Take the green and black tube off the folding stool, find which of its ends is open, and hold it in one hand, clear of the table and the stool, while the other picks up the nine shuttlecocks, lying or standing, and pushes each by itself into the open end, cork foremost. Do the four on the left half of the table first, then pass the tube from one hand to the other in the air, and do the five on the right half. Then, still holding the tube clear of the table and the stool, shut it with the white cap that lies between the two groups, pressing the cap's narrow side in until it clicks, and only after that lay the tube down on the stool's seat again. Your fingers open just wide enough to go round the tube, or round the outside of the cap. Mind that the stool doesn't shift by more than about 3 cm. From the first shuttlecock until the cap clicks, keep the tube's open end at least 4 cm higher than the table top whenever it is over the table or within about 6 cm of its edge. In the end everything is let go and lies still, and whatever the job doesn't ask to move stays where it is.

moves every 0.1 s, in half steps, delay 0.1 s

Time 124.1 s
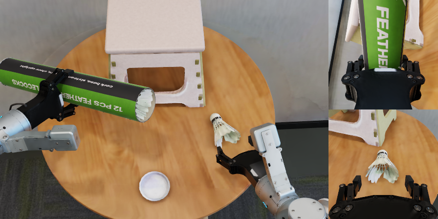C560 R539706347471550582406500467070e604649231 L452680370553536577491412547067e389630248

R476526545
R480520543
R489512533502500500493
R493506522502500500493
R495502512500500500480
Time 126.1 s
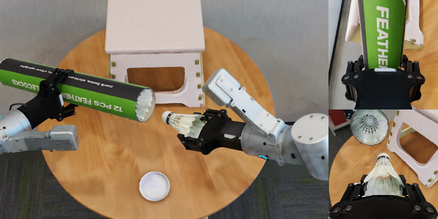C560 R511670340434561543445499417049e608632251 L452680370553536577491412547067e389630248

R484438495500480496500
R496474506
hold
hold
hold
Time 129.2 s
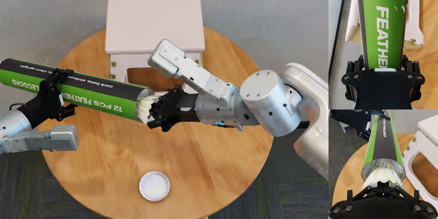C560 R491666349431563536454501411000e593629267 L452680370553536577491412547067e389630248

R469506515
R500496500
R525488487
R551480478
R561478471
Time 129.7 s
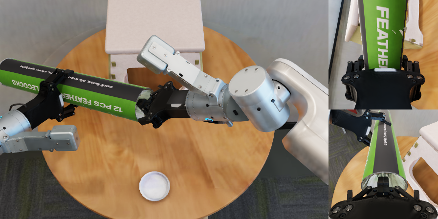C560 R489665349431563536455501411000e591629268 L452680370553536577491412547067e389630248

R561478473
R561486467496502494514
R562494459494504490508
R554494461494504492505e539492468
R536518464489506482507 L480496505
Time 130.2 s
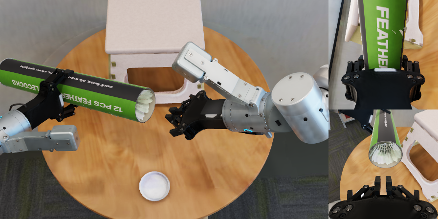C560 R504661340434567535453500412007e602626262 L452680370553536577491412547067e389630248

R518538463483508473509 L460492510
R498544462481506473517 L441490515
R488542466483506473512 L441490515
R489546468481506471517e474444549 L443492515
R491544470481506471512 L443492515
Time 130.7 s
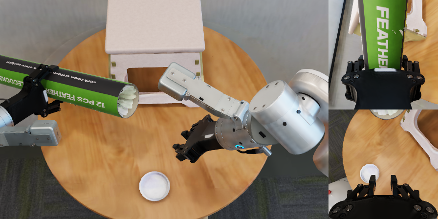C560 R507672330454585526447497416026e599625265 L443678372554535576490412547067e388628248

R503544482486506467518 L443490515
R501544478484506467513 L443490515
R499550476482506467518e438434549 L443490515
R499552480484506467512 L443492513
R495560484487506471520 L447492512
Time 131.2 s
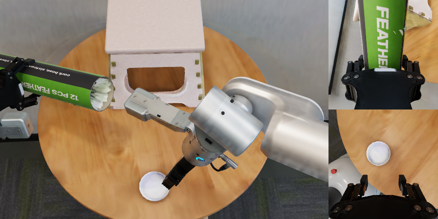C560 R506685322480597511440497420052e587608278 L430676375554535576491412547067e387626249

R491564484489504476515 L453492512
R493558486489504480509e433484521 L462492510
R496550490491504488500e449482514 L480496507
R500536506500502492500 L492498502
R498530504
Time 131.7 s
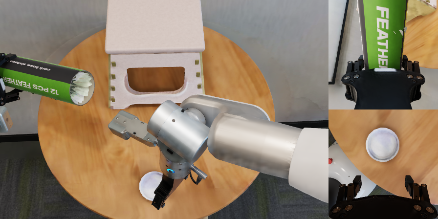C560 R504699319497600502436500423069e571605284 L422675377554535577490412547067e387625250

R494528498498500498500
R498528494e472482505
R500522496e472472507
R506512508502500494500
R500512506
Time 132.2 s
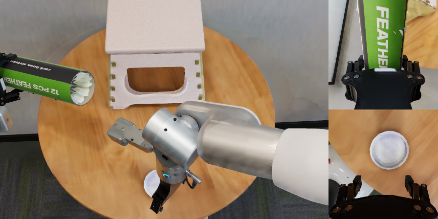C560 R503705318499600501436500423069e566603285 L422675377554536577491412547067e387625250

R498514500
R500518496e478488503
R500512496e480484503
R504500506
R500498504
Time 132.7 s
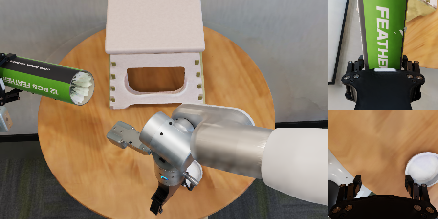C560 R503708318500600501436500423069e563602285 L422675377553536577491412547067e387625250

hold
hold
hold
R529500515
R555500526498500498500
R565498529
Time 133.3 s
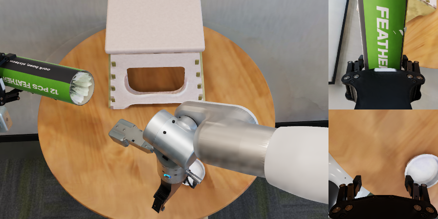C560 R506708320500600501437500422069e564601285 L422675377553536577491412547067e387625250

R541498518
R535500514e506474500
R535500514e502470500
R537496518
R527498515
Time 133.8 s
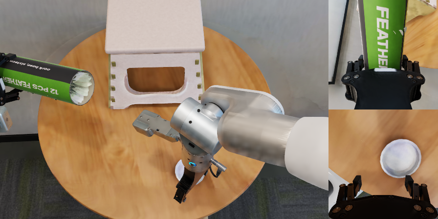C560 R516708324500600500436500423069e567597285 L422675377553536577491412547067e387625250

R523500511
R518500509
R518500509e500486500
R516500509e498486500
R518498509
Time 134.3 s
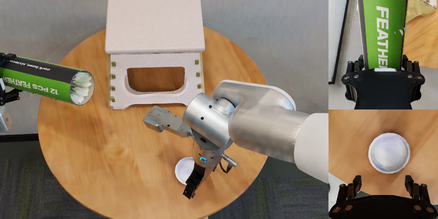C560 R520708326500600500436500423069e569595285 L422675377553536577491412547067e387625250

R512498507
R508498504
R504500502
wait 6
R494516504
R488532509500500502500
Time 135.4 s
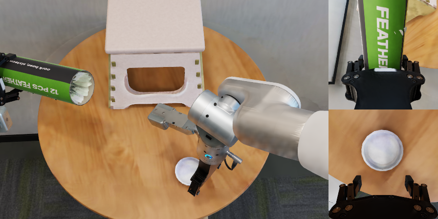C560 R522708328501600500436501423069e569595285 L422675377553536577491412547067e387625250

R484534507
R486526505
R480516511
R475510515
R475506515
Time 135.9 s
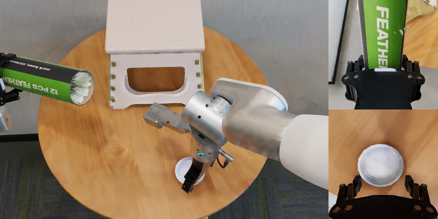C560 R519713331499600500436500423069e564600285 L422675377553536577491412547067e387625250

R475504515
R482504509
R488504505e492518498
R496504500e500516498
R492504496
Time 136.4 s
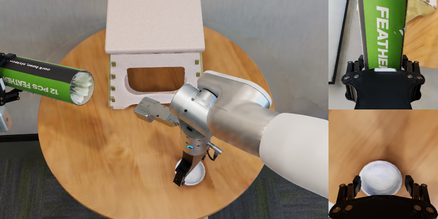C560 R515714335500600501436501423070e558603286 L422675377553536577491412547067e387625250

R498502496498500500460
R498502496498500500460
R498504496500500500460
R495508488498500500460
R496506490496500500469
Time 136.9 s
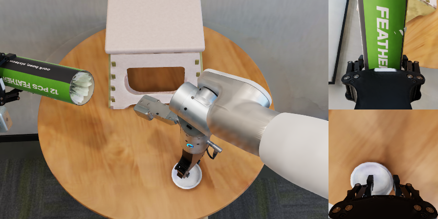C560 R515713336500600501436501423028e558603286 L422674377553536577491412547067e387625250

R495506488496500502474
R493508486496498500479
R493508484496498500484
R493508484496498500485
R493508484496500500487
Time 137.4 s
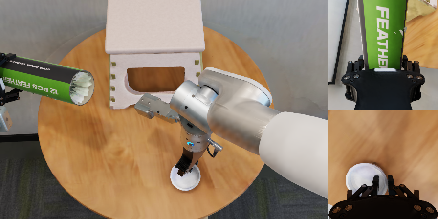C560 R515713337500600502436501423013e558603286 L422674377553536577491412547067e387625250

R493508484496500500488
R493508484496498500488
R484476493504498510490
R474442501511498520490
R477428517519500525500
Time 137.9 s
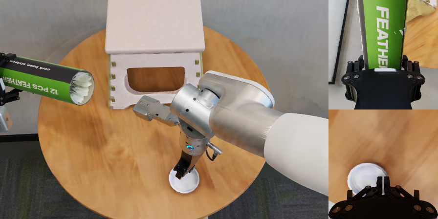C560 R513711335496600503436500423001e562601285 L422674377553536577491412547067e387625250

R481436519523500527500
R480446509521500529500
R478446511521500529500
R475446513521498529500
R469444513521496529500
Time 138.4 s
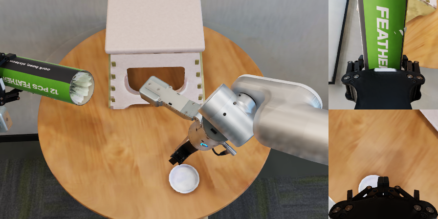C560 R507696340471593523436500423000e580594282 L422674377553536577491412547067e387625250

R464444512521494531500
R460444512519494531500
R458444510517492529500
R454446508519490529500
R450450508517490529500e524526489
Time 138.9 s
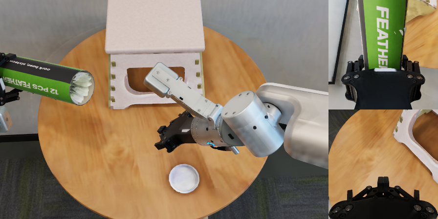C560 R497681344446575538442499419000e591594278 L422674377553536577491412547067e387625250

R450452506517490529500e518530491
R448448508517492531500
R450450508515492529500
R446448510517490529500
R443448515517490529500
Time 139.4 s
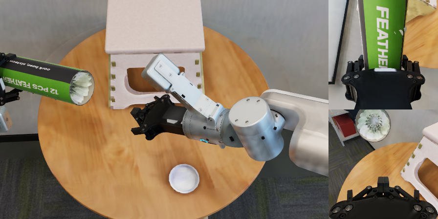C560 R484666347425550543450499414000e593599276 L422674377553536577491412547067e387625250

R427450519513490525500
R417450528513492519500
R445470519507496512500
R480492503e490516502
Re502512498
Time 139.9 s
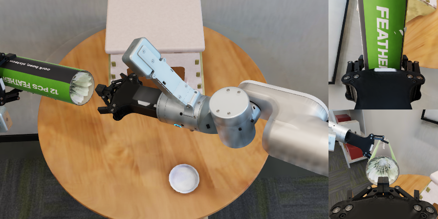C560 R469655352415532542455500411000e586604279 L422674377553536577491412547067e387625250

hold
hold
hold
R525500485498500494514
R553498472496502490507
R567492471496504490500
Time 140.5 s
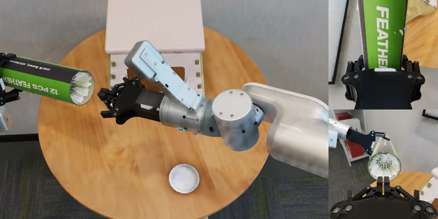C560 R472656349416535542455499411005e589604278 L422674377553536577491412547067e387625250

R543494482498502494500
R539512484491502486507
R547532476485504475507
R535520484489504480505
R531524485489504480509
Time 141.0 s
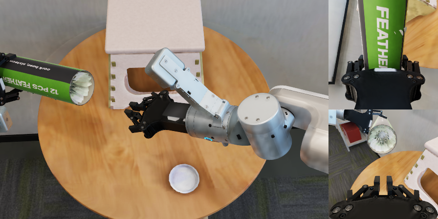C560 R485660343423550540452497412010e597598274 L422674377553536577491412547067e387625250

R541542480483504471509
R545546476480504467514
R543542478483506469510e496490502
R541544474483504469514e492496506
R539546474481504469509
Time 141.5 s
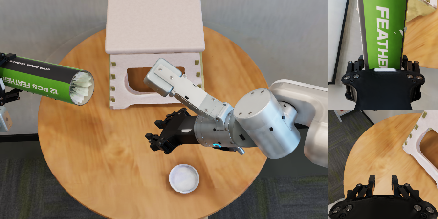C560 R496672337442574533447496415028e597594274 L422674377553536577491412547067e387625250

R541546476481506469513
R543544480483506469509
R543546478482504467514
R543548478480504467510
R541550480483504469514
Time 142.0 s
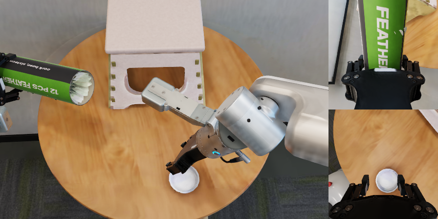C560 R508685329468593519441496419048e591592277 L422674377553536577491412547067e387625250

R541552482483506469509
R523534487489504480506
R518540489491502484512
R525556487487502481511e449504518
R525564483485502479507e441504519
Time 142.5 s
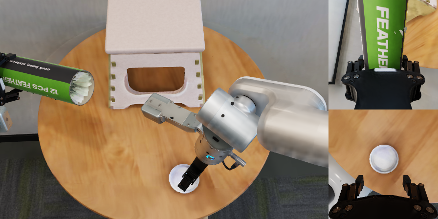C560 R516697325488599507438498422065e582594281 L422674377553536577491412547067e387625250

R516552495493502484500
R504542502498500492500
R500538498
R500532498498500496500e470502507
R500526498e470496505
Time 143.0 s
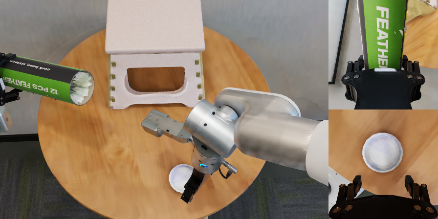C560 R518708323497600501437499423070e573597284 L422674377553536577491412547067e387625250

R502516506
R500512508502500498500
R500514504
R500516500498500498500
R500516500
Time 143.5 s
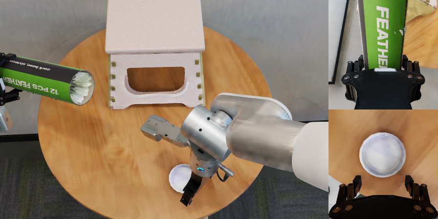C560 R518713324499600500436500423070e569598285 L422674377553536577491412547067e387625250

R500512500
R500506498
hold
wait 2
R490502508502500498500
R481502517
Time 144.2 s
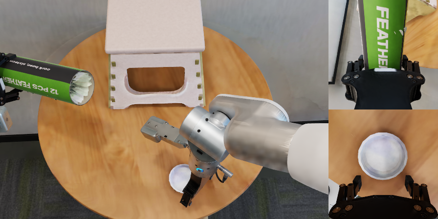C560 R518714324500600500436500423070e567599285 L422674377553536577491412547067e387625250

R477502517
R479502515
R484500511
R488500509
R488500509
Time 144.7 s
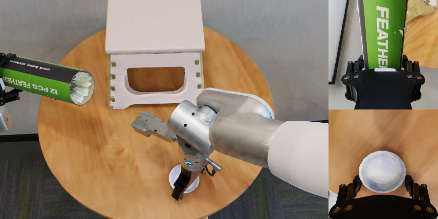C560 R514715328500600501436501423070e562601286 L422674377553536577491412547067e387625250

R486500509
R490500506
R492500506
R492500506
R494500504
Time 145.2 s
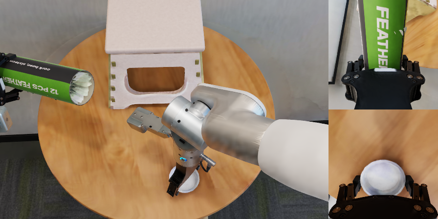C560 R511715330500600501436501423070e559602286 L422674377553536577491412547067e387625250

R496500502
R500500500500500498460
R500500500500500498460
R502502500500500500460
R502502500500500500460
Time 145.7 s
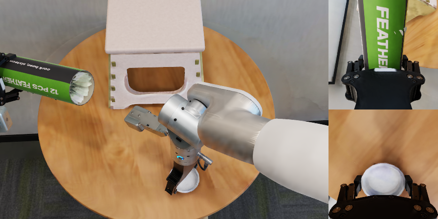C560 R510715330501600501436501423067e558602286 L422674377553536577491412547067e387625250

R502502498500500500460
R502502500
R502500500
R502500500
R502502500
R490468506506500508490
R481436515513500517490
R477424525521500525490
R481434525523500529490
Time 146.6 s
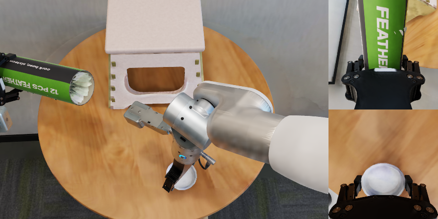C560 R508708332493599507436501423067e564598285 L422674377553536577491412547067e387625250

R481440515521500531490
R481440519523500529490
R475440519523498529490
R471438519521496531490
R467438520521494531490
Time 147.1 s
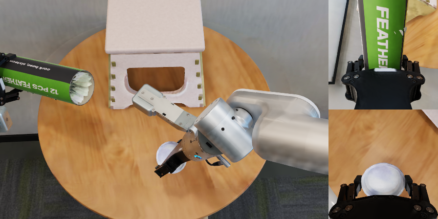C560 R502695336467591526437499422067e581593282 L422674377553536577491412547067e387625250

R465438522521494531490e545510480
R461438522519492531490e539516482
R459442518517492531490
R457442518519492529490
R455442520519492529490
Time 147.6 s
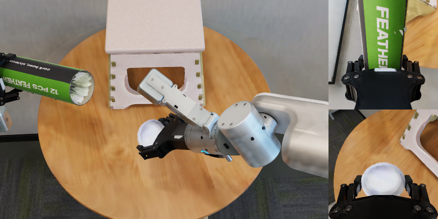C560 R492680341442571538443498418067e591595277 L422674377553536577491412547067e387625250

R455442520517490529490
R457444522517490529490
R453442526519492531490
R449442526519492531490
R433442529515492525490
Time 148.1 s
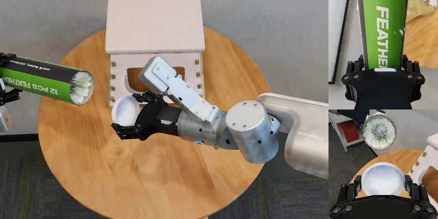C560 R480665346422545543452499412067e592599277 L422674377553536577491412547067e387625250

R422442538513494519490
R447460524509496512490e469522513
R482486507e492516502
hold
R500496504
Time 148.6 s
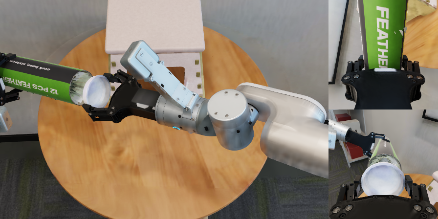C560 R469656351415533542455500411067e586604280 L422674377553536577491412547067e387625250

R500496504
R500496504
hold
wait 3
R484502505
R470506509
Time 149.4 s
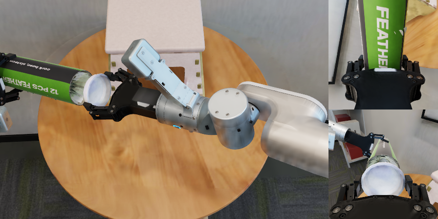C560 R469656352416532543455500411067e585604280 L422674377553536577491412547067e387625250

R468508509
R476508509
R482506507
R482506507
R484506507
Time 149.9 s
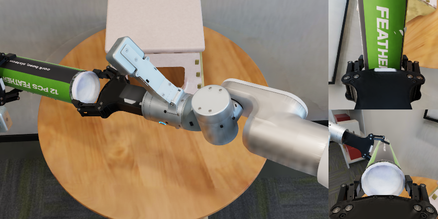C560 R463658354416532543455500411067e579606282 L422674377553536577491412547067e387625250

R484506505
R486504505
R486504503 L506500500
R488504503 L510500500
R488504503 L510498500
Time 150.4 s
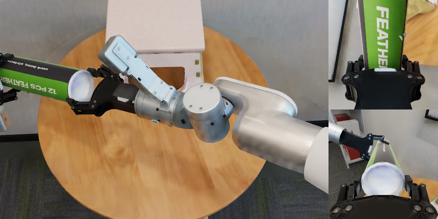C560 R460659356416533543455500411067e576607283 L421675377552536577490412547067e387625250

R490502502 L510498500
R490500500 L512498499
R494500500 L514496497
R498498498 L516496497
R504496496 L516496497
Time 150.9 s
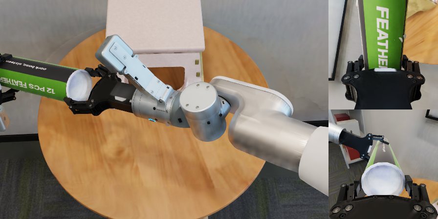C560 R459659357415533542455500411067e575608283 L419675377552536578490413547067e387625250

R508494494 L516496497
R508496494502500500514 L514496499
R506496496 L510498500
R504496496 L506498500
R504496498
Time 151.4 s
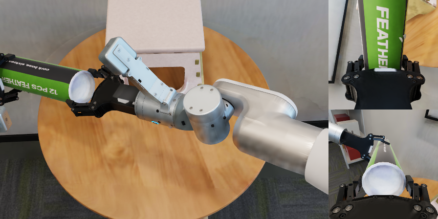C560 R460659355416532543455500411070e577607282 L422675377554536577491412547067e387625250

R512492495 L494502502
R520490491 L492502502
R533480484 L492502502
R541474480 L496500500
R541474486e549490482 L500500500
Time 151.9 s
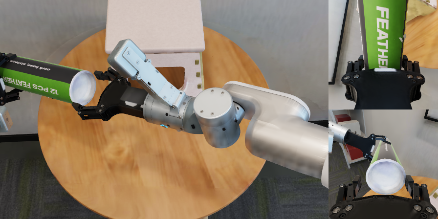C560 R465657352415532542455500411070e582605281 L422675377553536577491412547067e387625250

R526484493e530500489
R526464491
R535448480
R526454493
R510478502
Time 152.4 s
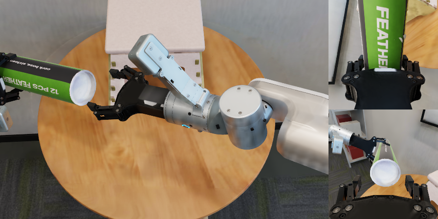C560 R473649349415533542455500411070e591602277 L422675377553536577490412547067e387625250

R502496500
hold
hold
hold
hold
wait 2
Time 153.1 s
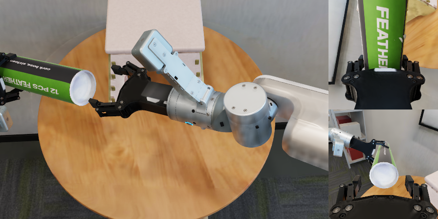C560 R473647349415532543455501411070e593601276 L422675377553536577490412547067e387625250

hold
R514496493 L522484499494496504490
R526492489 L546466496490490510490
R534488488 L566448495490492510490
R520492491 L546462496496498506490
R520492491 L544462498496496506490
R525492487 L546462496490490510490
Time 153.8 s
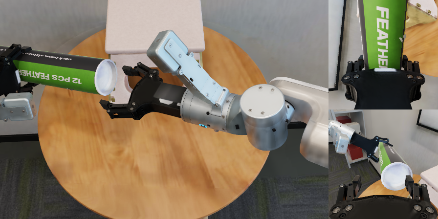C560 R479645346416532543455500411070e598599273 L431668376545545577494416553067e385622248

R534490488 L568446495490492510490
R522492491 L546460498496496506490
R520492491 L548462500496496506490
R525490487500502500500 L550464498490490510490
R531488487 L574446497492492510490
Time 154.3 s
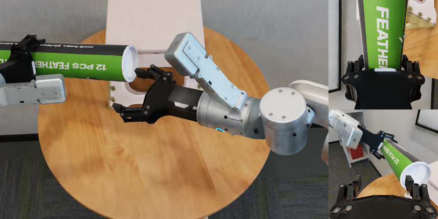C560 R485643344416532543455500411070e603598270 L441661375533556576496420560067e386619252

R520492491 L550462498496496506490
R520492491498502500500 L550466502496498506490
R525490487 L554470504490492510490
R531488487500504498500 L578456504490492510490
R522492491 L554466506496496506490
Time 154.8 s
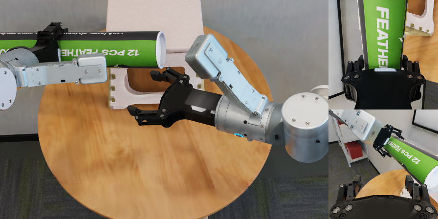C560 R492641341417533545453500412070e609596265 L454653375522565573498425567067e393617262

R520490489e519506481 L553474512498498506490
R525488487500504500500e523504475 L557482513492492508490
R529488485498506500500 L579474516490492508490
R518494489 L553478512496496506490
R520488493500504500500 L551488518498498506490
